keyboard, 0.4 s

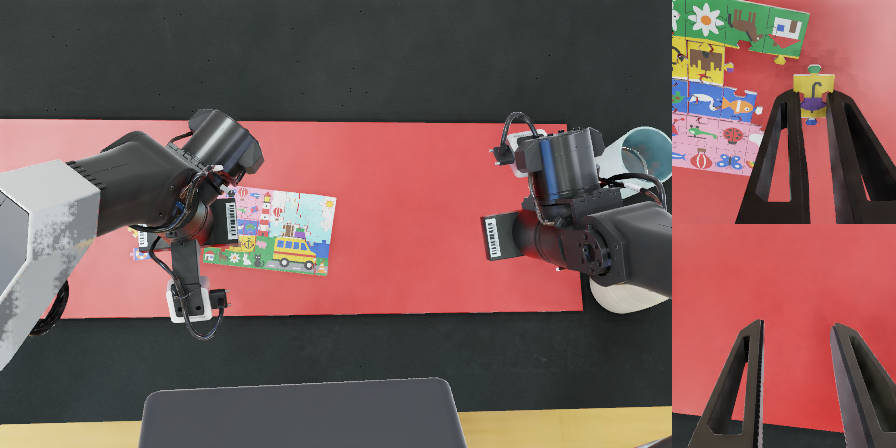R 265 769 154, -4 97 25, 98 -1 19, 30. L -96 814 144, 2 100 1, -99 2 -10, 13. Camera 852, 8 98 19, 100 -8 0

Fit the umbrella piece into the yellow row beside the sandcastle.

R> x1 L> d14 f6 w1 e8 x3
